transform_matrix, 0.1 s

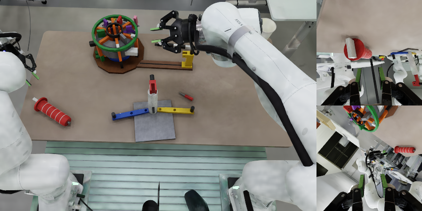R 449 14 355, 23 86 -46, -78 -12 -61, 31. L 395 527 118, -51 -59 -63, 68 -72 12, 38. Camera -150 0 1036, 44 0 -90, 2 -100 1
right matrix: 0.578 -0.782 0.233 0.449 -0.505 -0.118 0.855 0.014 -0.641 -0.612 -0.463 0.355; gripper: 0.031
left matrix: 0.521 0.683 -0.512 0.395 0.366 -0.721 -0.589 0.527 -0.771 0.119 -0.625 0.118; gripper: 0.038

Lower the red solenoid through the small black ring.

left matrix: 0.341 0.823 -0.454 0.368 0.467 -0.567 -0.678 0.561 -0.816 0.019 -0.578 0.094
